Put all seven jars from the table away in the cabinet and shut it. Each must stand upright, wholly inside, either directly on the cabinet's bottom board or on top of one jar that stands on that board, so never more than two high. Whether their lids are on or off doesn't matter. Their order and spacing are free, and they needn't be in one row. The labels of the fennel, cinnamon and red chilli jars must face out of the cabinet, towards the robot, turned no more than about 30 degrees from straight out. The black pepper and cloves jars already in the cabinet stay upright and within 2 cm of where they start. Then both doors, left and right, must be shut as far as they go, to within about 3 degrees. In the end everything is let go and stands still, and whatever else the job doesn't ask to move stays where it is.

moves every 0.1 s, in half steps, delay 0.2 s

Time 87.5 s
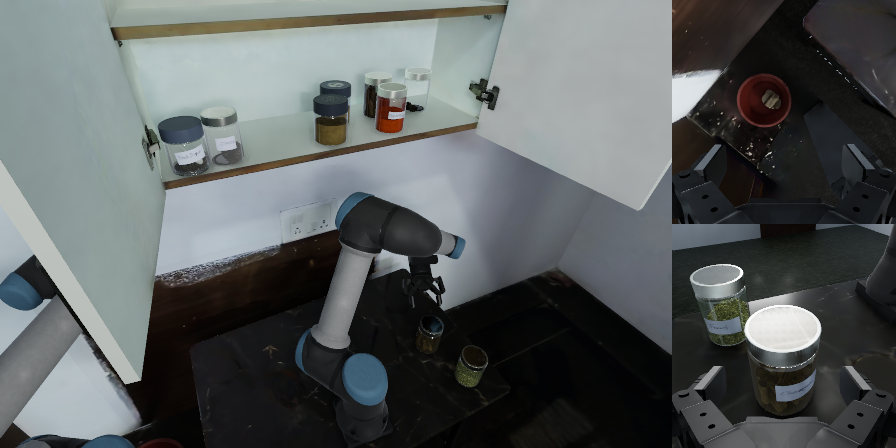C538 R577749449505546411400500494085 L347701401500600499592500462085

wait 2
R500510492
R501518482
R503524476
R503522474
R503522476
R503518478
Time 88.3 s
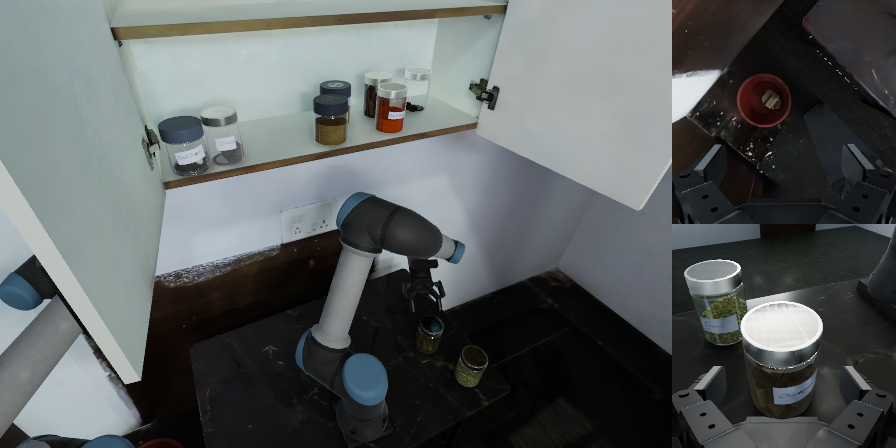C538 R577753445506545411400499494085 L347701401500600499592500462085

R503518476
R503516474
R503518472
R505516472
R505516472
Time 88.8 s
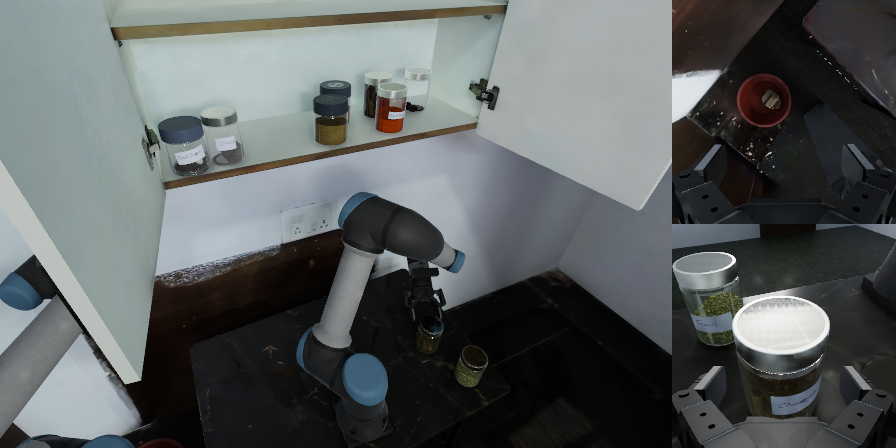C538 R578757440505545411400499494085 L347701401500600499592500462085

R503516470
R503516472
R503510474
R505502476
R503498482
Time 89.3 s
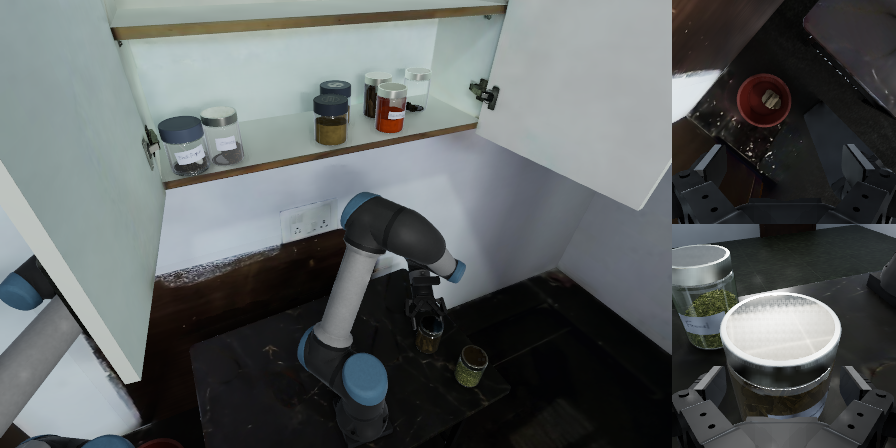C538 R578761434505545411400499494085 L347701401500600499592500462085

R503498486
R502494492500500498470
R502492496500500498470
R502492498500500498471
R502496500500500500478
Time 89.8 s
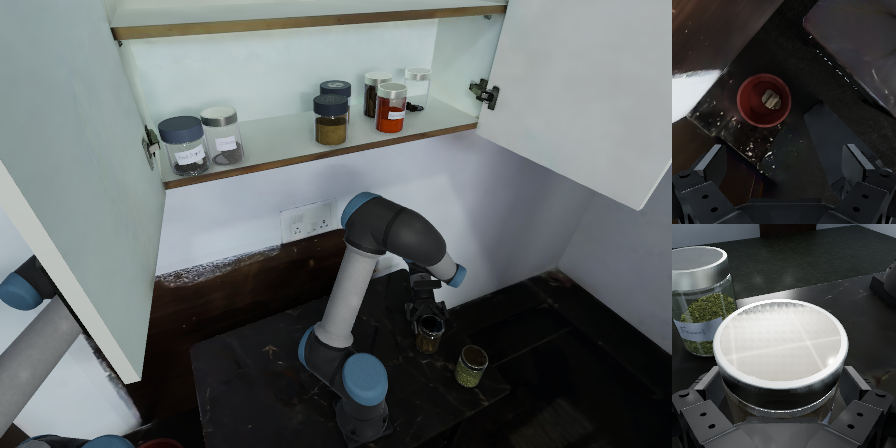C538 R578761431506545411400500493081 L347701401500600499592500462085

R502484500502500500478
R502474500502500500478
R502464500
R502464500
R502464500
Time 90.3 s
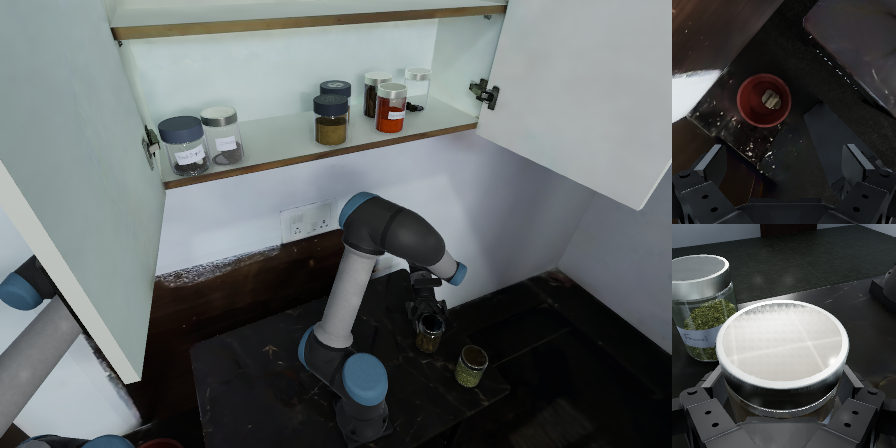C538 R578758431506545411400499493077 L347701401500600499592500462085

R502464500
R502464500
R504474502
R504486502
R504496502
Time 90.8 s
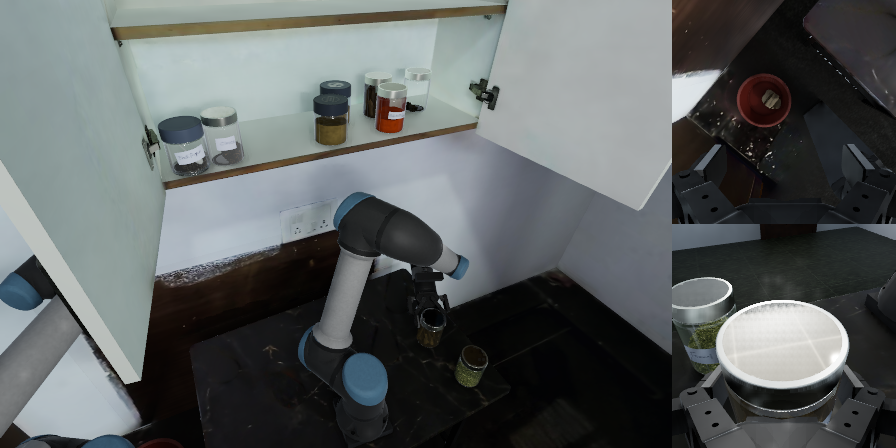C538 R578751431506545411400499493077 L347701401500600499592500462085

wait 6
R498498500500504498490
R492490498504514496490
R482478495508532492490
R472466497513550489490
R466452502513566485490
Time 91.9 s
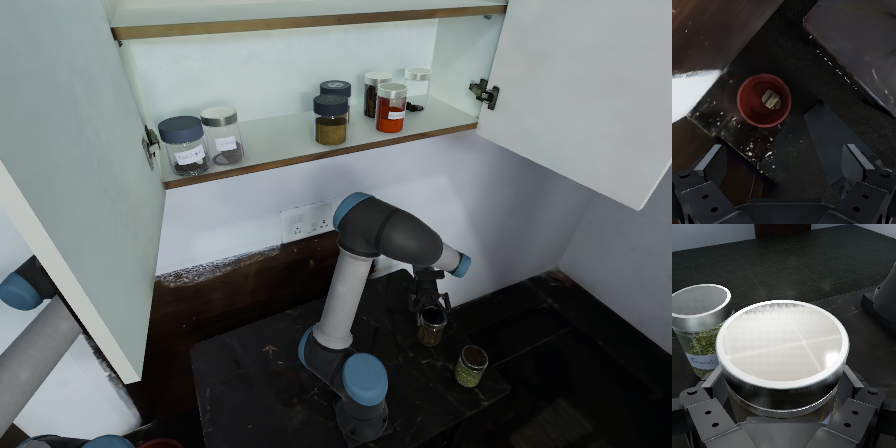C538 R578749431502547412400501499077 L347701401500600499592500462085

R459438510513578483490
R455424518511590482490
R455412530509598482490
R458398542505604484490
R465388554501608488490
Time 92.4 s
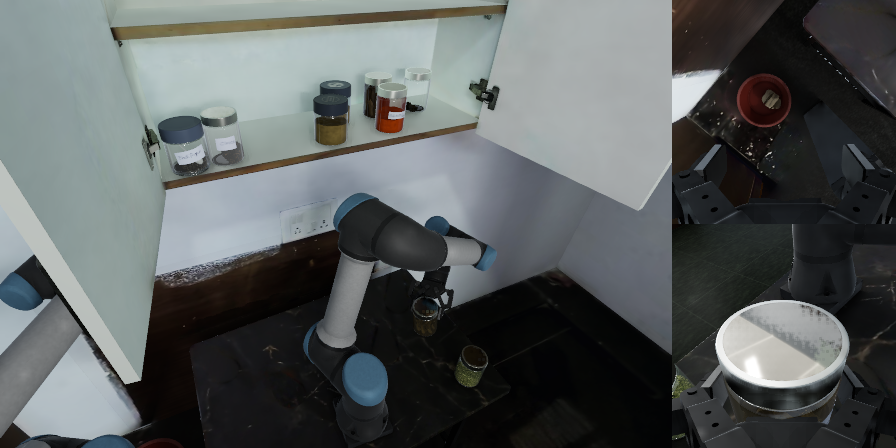C538 R569736432461557427416511553077 L347701401500600499592500462085

R473378561496608492490
R483376565494604498490
R493374564494598502490
R501380562494590506490
R507388554494578506490
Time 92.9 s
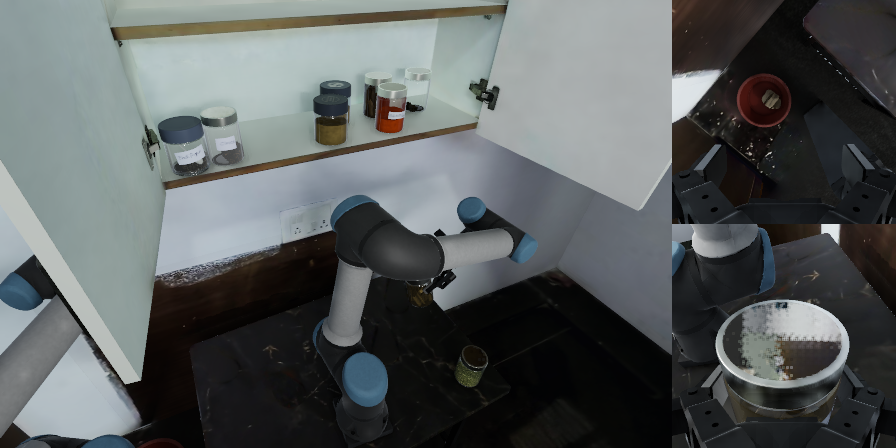C538 R563710445424561477483516597077 L347701401500600499592500462085

R512404547496564508490
R512426533498548508490
R509456520498530506490
R504480508498514502490
R500496504
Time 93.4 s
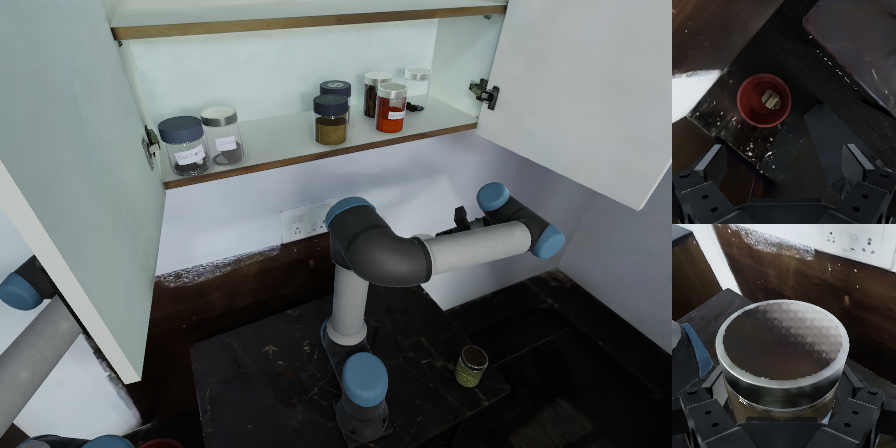C538 R565688455419556517534520592077 L347701401500600499592500462085

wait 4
R504498504500502500490
R513486513500510496490
R531468525499522488490
R548444540499534482490
R564420551499544478490
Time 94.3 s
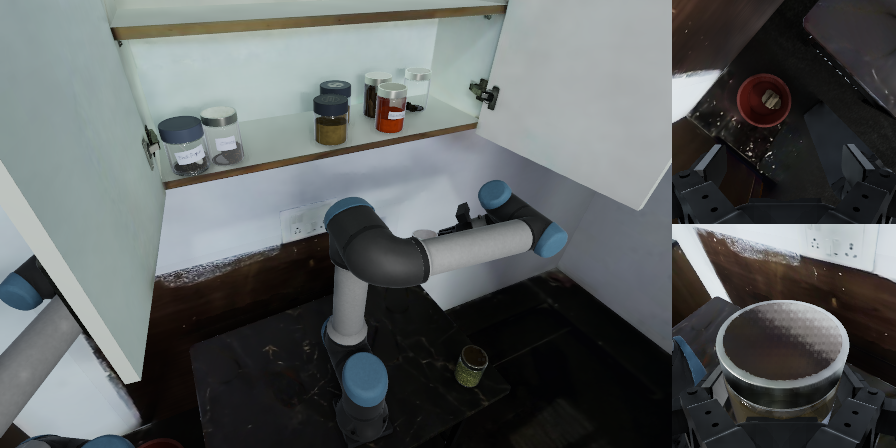C538 R566685457421558523541521589077 L347701401500600499592500462085

R573394556503550478490
R577368558507558476490
R575340556513562479490
R566314551519562481490
R552292543525560485490
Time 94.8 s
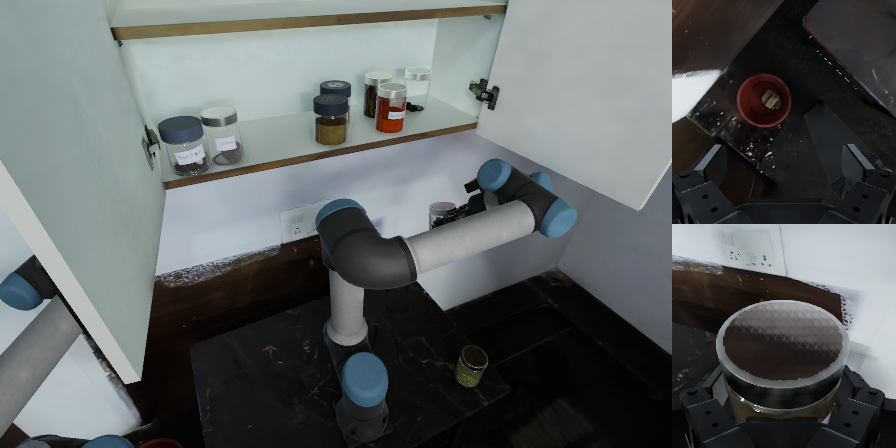C538 R581663469445568549573510568077 L347701401500600499592500462085

R532278534531556487490
R511272525532552492490
R487272515534544494490
R468282506534536496490
R452300500534526496490
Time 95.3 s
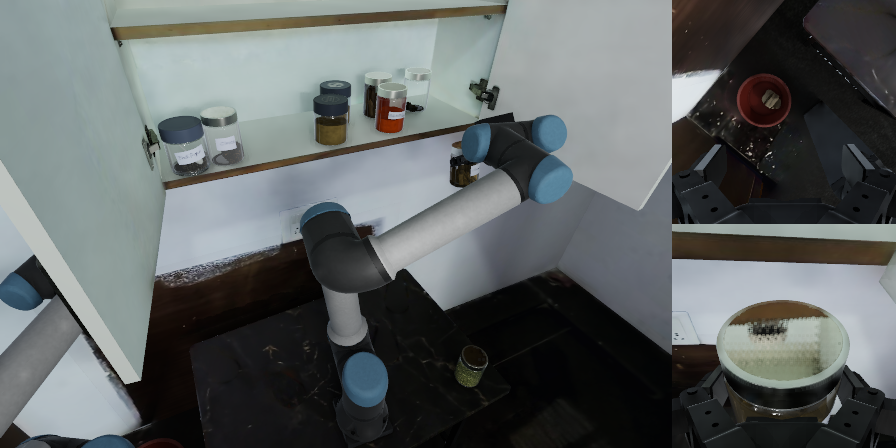C538 R589616478481558579595491529077 L347701401500600499592500462085

R444326495530520497490
R444358493526514499490
R452396494518510499490
R470436495512504499490
R486472497
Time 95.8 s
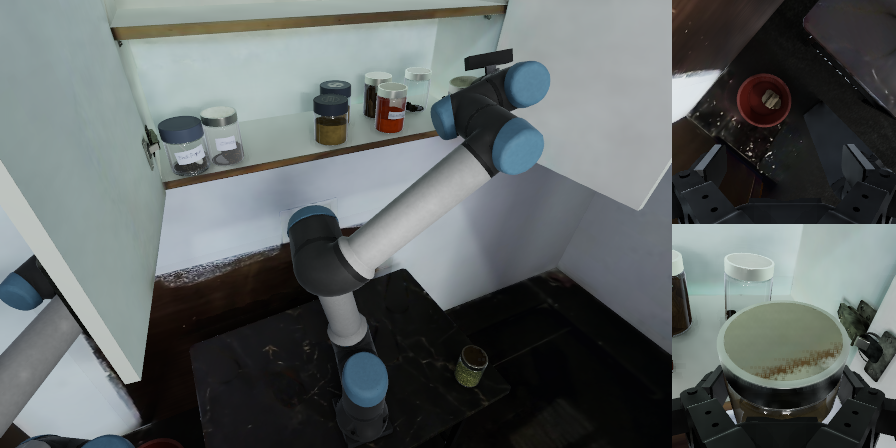C538 R578576477498538593599485509077 L347701401500600499592500462085

R498492498
hold
hold
hold
hold
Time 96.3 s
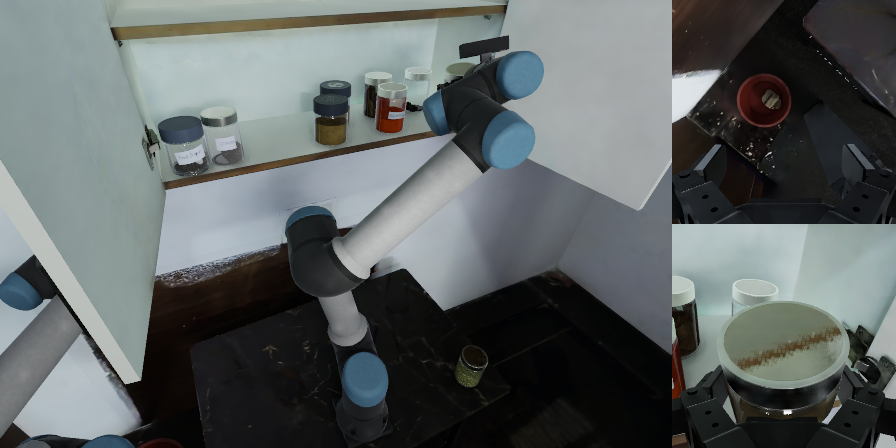C538 R575570477499534594599484507077 L347701401500600499592500462085

R500502504498500502490
R497512516496500504490
R495522530492500508490
R492534546488502509490
R487538557485504511490
R483542569485506511490
R480540575489506512490
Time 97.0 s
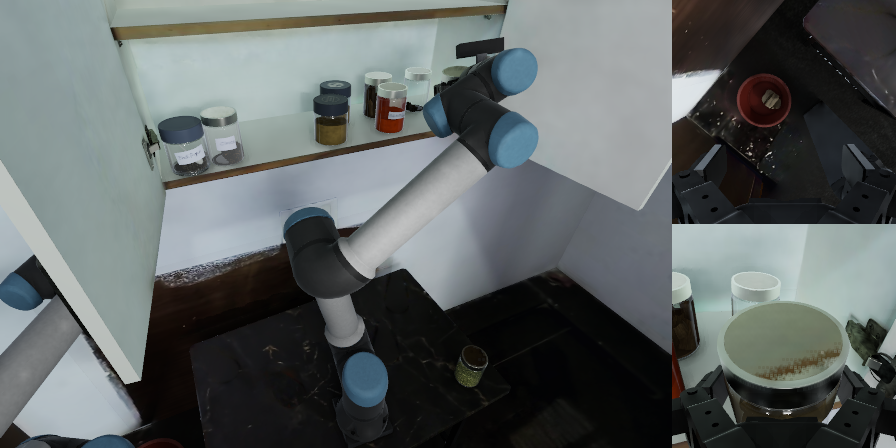C538 R574574482498539592599489507077 L347701401500600499592500462085

R476536579491508512490
R474530575496510510490
R475524567498510510490
R479520553500508508490
R484514535500504506490
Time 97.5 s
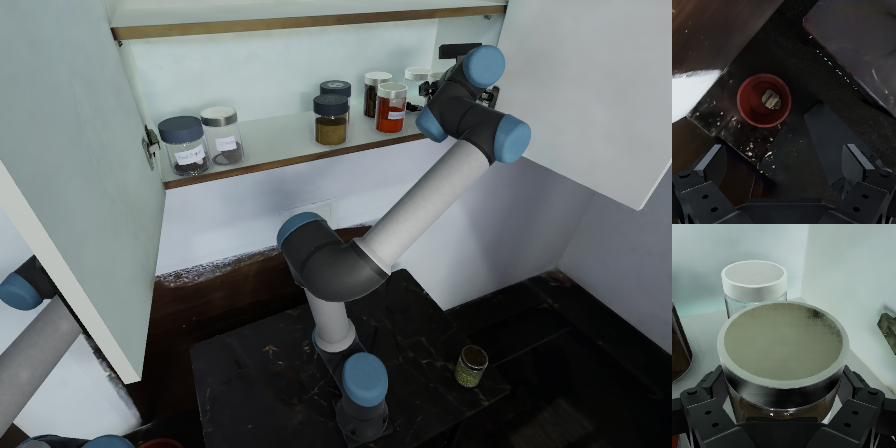C538 R569581500501545589600497500077 L347701401500600499592500462085

R493508518
R498506506
R502504502
R500504502
hold
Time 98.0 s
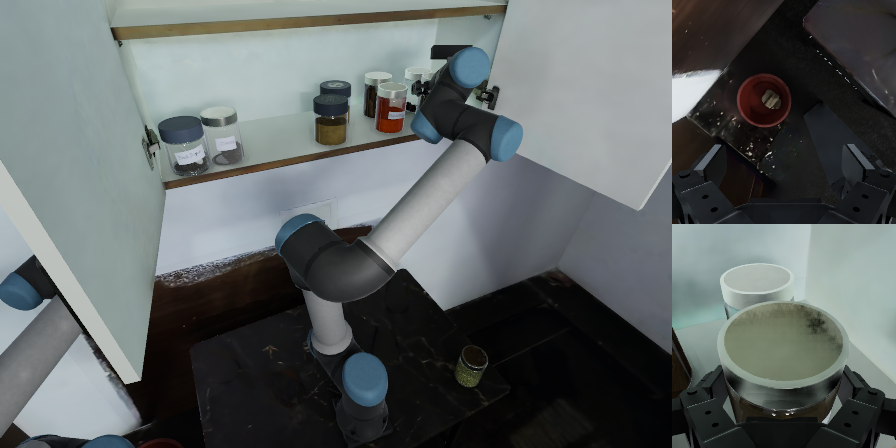C538 R567583504502545589600500498077 L347701401500600499592500462085

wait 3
R500508502
R500512500
R500510500500500500514
R498504500500500500507
R498500500500500500507
hold
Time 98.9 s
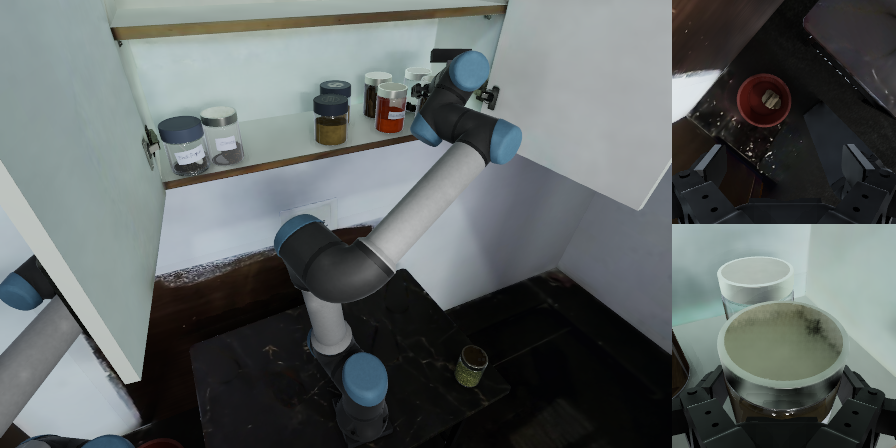C538 R567585504501545589600500498079 L347701401500600499592500462085

hold
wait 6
R500490490
R501482482
R501476476
R499476476
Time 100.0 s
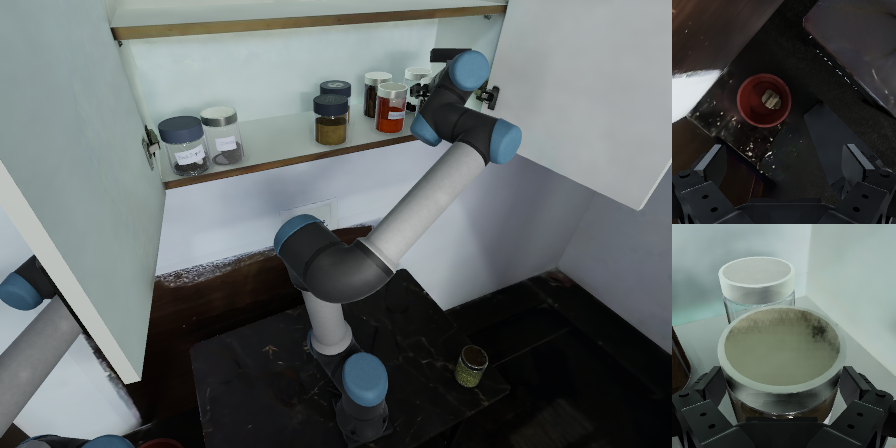C538 R567584504501546589600500498084 L347701401500600499592500462085

R499474476
R499478482
R500488490
R500496498
hold
